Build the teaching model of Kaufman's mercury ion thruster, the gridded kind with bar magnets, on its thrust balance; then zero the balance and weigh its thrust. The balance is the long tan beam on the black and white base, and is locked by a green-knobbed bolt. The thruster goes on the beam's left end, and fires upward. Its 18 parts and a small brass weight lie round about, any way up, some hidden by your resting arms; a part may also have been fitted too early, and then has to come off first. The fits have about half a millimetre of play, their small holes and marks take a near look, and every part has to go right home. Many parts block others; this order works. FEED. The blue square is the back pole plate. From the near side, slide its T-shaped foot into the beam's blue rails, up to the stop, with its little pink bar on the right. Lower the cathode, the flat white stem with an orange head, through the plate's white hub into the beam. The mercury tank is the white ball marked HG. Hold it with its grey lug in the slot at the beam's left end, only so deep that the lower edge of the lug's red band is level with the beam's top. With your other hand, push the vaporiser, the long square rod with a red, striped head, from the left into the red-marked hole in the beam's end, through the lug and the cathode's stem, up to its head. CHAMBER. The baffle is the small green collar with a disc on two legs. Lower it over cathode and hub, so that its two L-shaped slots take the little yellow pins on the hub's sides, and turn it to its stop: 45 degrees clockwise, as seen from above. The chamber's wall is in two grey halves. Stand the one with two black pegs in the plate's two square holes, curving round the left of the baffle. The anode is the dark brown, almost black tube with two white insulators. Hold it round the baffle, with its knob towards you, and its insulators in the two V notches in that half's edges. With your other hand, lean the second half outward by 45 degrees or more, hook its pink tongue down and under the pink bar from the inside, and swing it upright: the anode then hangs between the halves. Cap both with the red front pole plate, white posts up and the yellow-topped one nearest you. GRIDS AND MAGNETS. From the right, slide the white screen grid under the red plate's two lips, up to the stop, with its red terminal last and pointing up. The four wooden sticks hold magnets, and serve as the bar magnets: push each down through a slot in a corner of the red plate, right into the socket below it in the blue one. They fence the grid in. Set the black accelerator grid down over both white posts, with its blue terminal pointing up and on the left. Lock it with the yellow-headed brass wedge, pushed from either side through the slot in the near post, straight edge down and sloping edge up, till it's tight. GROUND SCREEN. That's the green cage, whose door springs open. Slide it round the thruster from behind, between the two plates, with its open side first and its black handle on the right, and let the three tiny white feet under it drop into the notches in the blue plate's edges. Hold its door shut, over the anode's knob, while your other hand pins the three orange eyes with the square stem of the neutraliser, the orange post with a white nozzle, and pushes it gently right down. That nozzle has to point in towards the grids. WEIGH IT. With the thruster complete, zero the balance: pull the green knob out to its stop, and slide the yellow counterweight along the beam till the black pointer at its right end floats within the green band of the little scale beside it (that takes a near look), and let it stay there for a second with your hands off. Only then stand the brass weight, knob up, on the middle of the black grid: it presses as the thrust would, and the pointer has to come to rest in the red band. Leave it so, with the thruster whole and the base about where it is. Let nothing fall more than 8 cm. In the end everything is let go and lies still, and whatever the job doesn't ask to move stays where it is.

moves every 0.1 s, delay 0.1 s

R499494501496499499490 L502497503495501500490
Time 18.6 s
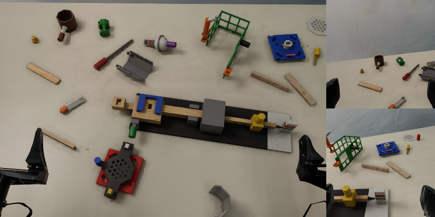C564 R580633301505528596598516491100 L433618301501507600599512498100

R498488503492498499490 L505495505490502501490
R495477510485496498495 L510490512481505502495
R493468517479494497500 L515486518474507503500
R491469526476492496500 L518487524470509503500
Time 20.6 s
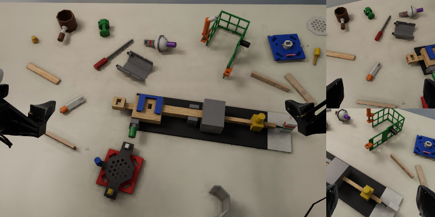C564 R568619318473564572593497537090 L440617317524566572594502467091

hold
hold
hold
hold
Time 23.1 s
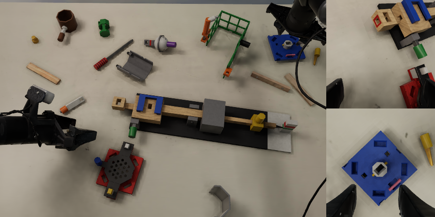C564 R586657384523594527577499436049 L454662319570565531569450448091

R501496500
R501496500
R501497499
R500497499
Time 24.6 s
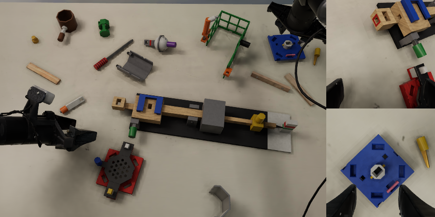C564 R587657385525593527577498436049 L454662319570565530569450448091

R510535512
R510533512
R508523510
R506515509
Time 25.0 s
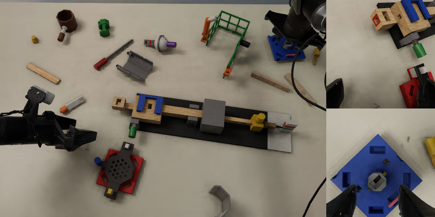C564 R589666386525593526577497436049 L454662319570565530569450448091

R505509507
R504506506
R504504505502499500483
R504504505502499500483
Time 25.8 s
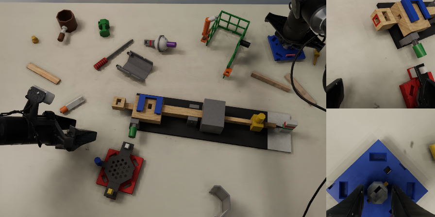C564 R590670388525593527577498436032 L454662319570565530569450448091

R500499501501499500468
R500498501501499500468
R500499500500500500480
R500499499500500500480
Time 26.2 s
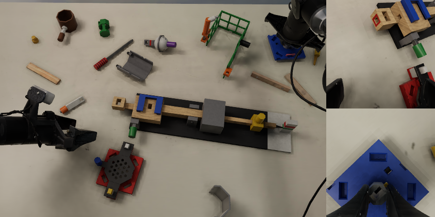C564 R590670389525593528577498436021 L454662319570565530569450448091

R500499499500500500480
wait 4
R500494499
R500488499
R499477499
R497467499
R486458501502497501490
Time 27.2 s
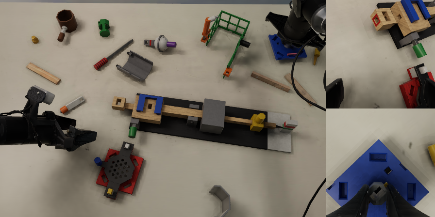C564 R591667388526593527577497436021 L454662319570565530569450448091

R475454502503495502490
R459453501504492504490
R446453499505490505490
R438453496506488506490
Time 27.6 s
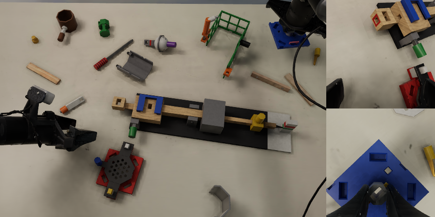C564 R585654388523592531580500440021 L454662319570565530569450448091

R437453494506487506490
R438455489505487506490
R439458485504487506490
R440458482504487507490
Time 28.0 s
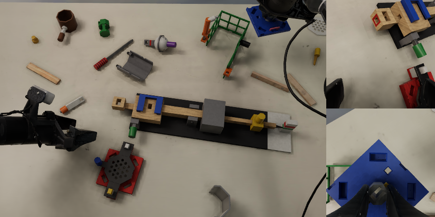C564 R565639386513591540588508453021 L454662319570565530569450448091

R441458479504487507490
R442462475504486507490
R443465473503485506490
R442481472501481503490
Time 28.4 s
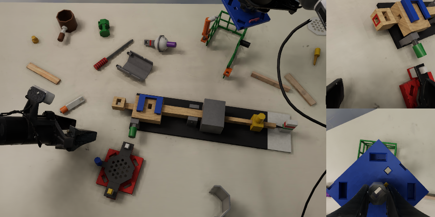C564 R547626380501589546593517467021 L454662319570565530569450448091

R441495471499477500490
R440513468497472497490
R440522468496470496490
R441526467497469495490
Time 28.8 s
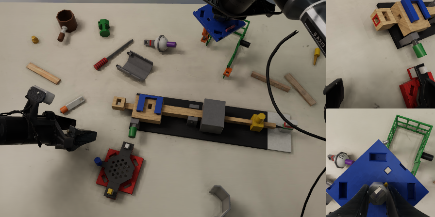C564 R530625370491590543599514491021 L454662319570565530569450448091

R442526466498468495490
R443527462498468495490
R445527459498468496490
R449528456498469496490
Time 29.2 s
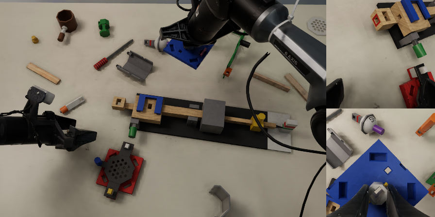C564 R514635357484593534596507526022 L454662319570565530569450448091

R451528453499470496490
R456526450500477496490
R459523447501484497490
R465520446503492499490
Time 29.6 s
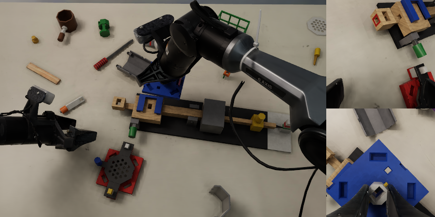C564 R500646341481595526584502555022 L454662319570565530569450448091

R471518449505497500490
R479519463505500501490
R485520477504501502490
R492516491503501503490
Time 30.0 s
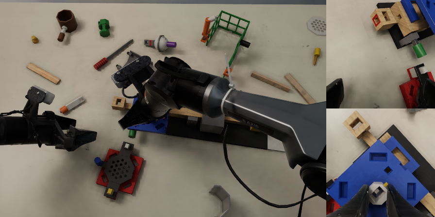C564 R493654324482594528580498560022 L454662319570565530569450448091

R496513499502501502490
R496507501
R496503501
R496503500
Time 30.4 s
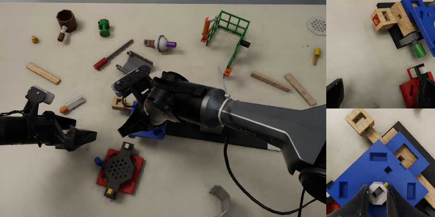C564 R492657323480593530580498559022 L454662319570565530569450448091

R497503499
R497503499
R497503499
R497503500
R498501500
hold
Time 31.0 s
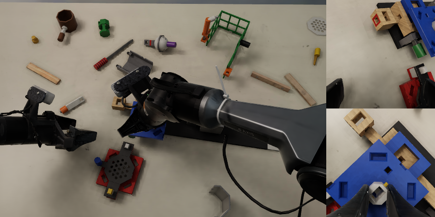C564 R492658323481593530581498559022 L454662319570565530569450448091

R498499501
R499499501
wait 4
R497499498500499501490
R496499496500499502490
R497499498
R499500500
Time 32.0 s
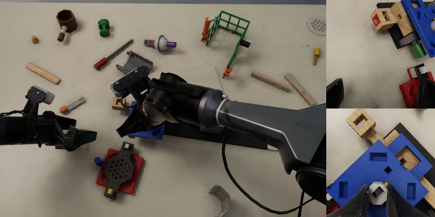C564 R491658323479593531581498559022 L454662319570565530569450448091

R501501501
R501501501
hold
hold
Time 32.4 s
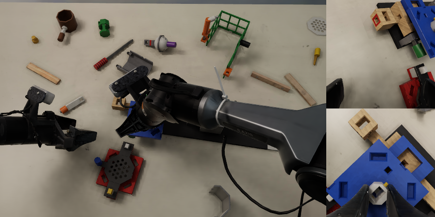C564 R491658323479593531580498560022 L454662319570565530569450448091

hold
hold
hold
hold
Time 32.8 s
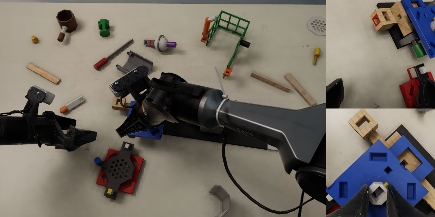C564 R491658323479593530580499560022 L454662319570565530569450448091

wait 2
R501500498
R501500496
R501501497
R502501499
R502501500
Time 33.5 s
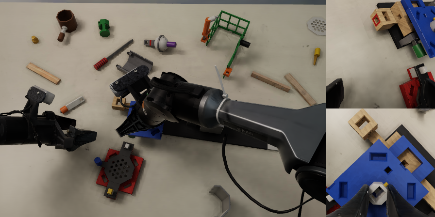C564 R490658323478593530580499560022 L454662319570565530569450448091

R502501500
R503501500
R502501500
hold
hold
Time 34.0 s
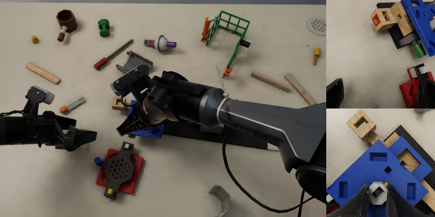C564 R491658324478593530580499560022 L454662319570565530569450448091

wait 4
R500501496
R500501493
R500500495
R501499498
R501499500
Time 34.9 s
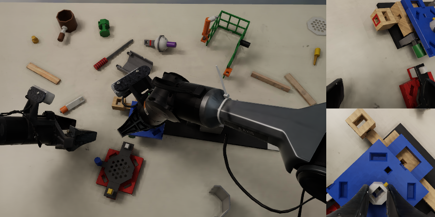C564 R491658323478593530580499560022 L454662319570565530569450448091

R501499501
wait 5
R500500501
R501500503
R501499505
R501499507
R501499507
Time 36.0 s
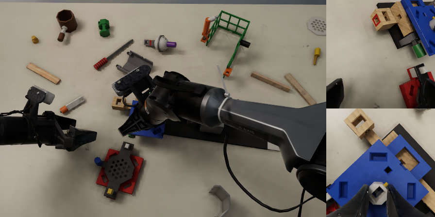C564 R492658324478593530580499560022 L454662319570565530569450448091

R500500505
R500500504
R500500504
R500500504
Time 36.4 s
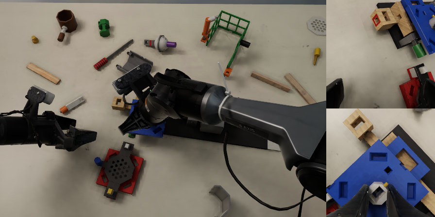C564 R492658324478593530580500560022 L454662319570565530569450448091

R500500504
R500500504
R500500504
R500500504
R500500503
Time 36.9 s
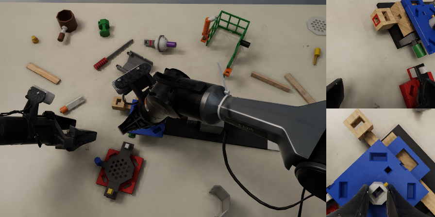C564 R491658325478593529580500560022 L454662319570565530569450448091

R500500503
R500500503
R500500503
R500500503
R500500503
R500500503
R500500502
R500500502
R500499502
R500499502
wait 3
R500500500
R499500498
R498500498
R498500499
R497500499
R497500499
R497500500
R497500501
R498500502
R500499503
R500499503
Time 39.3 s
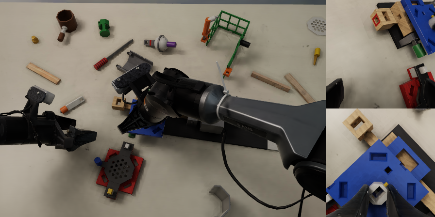C564 R491658325479593529580500559022 L454662319570565530569450448091

R499499503
R499500503
R499499503
R499499503
R499499503
R499499503
R499499503
R499499503
R499499503
R499499503
R499499503
R499500503
R499499498
R498499492
R497499490
R497499488
R498499488
R498499488
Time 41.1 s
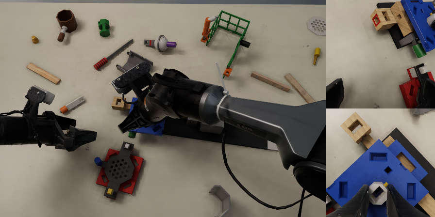C564 R491658326479593531580498560022 L454662319570565530569450448091

R498499488
R498499489
R499498489
R498499488
R498499488
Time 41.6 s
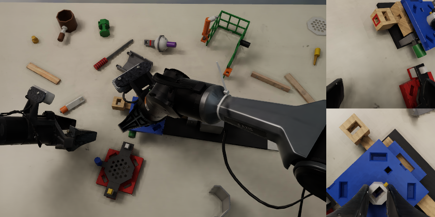C564 R491658326478592532580498559022 L454662319570565530569450448091

R498499488
R498499488
R498499488
R499499490
R500499492
R501499494
R501500497
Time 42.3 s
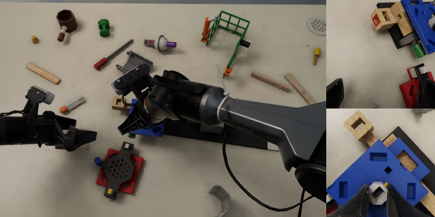C564 R491658325478593531580499560022 L454662319570565530569450448091

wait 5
R500501501
R500502501
R500502503
R500502504
R500502506
R500501507
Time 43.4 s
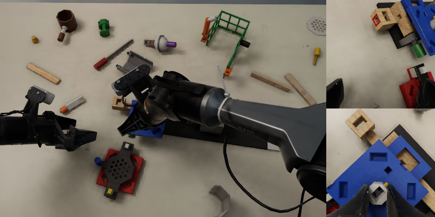C564 R491658324478593530580499560022 L454662319570565530569450448091

R500501507
R500501506
R499501505
R499501504
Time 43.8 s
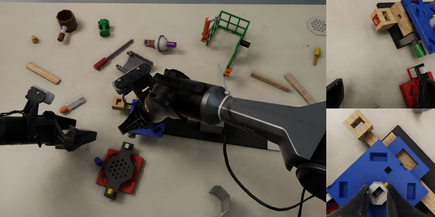C564 R492658325478593530580499560022 L454662319570565530569450448091

R499501504
R499501504
R499501504
R500501503
R500500502
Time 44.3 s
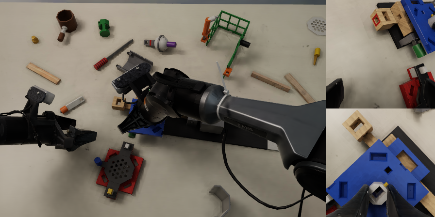C564 R491658325478593530580500560022 L454662319570565530569450448091

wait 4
R500500502
R500500505
R501499510
R502499514
